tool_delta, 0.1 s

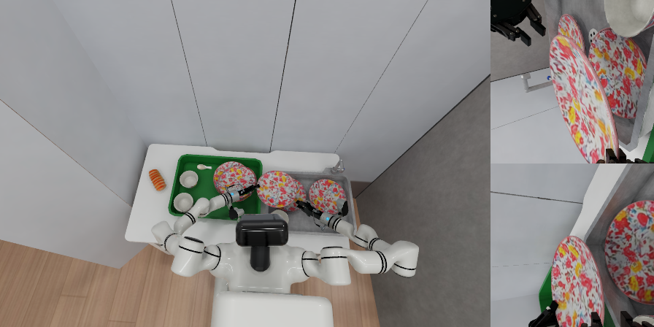R 272 1251 413, -67 44 59, 33 90 -30, 26. L 68 1274 519, 81 34 48, -42 91 6, 2. Camera 1435, 0 89 46, 100 0 0

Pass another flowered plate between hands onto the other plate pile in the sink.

R500501500499500500501 L501498500500500500498
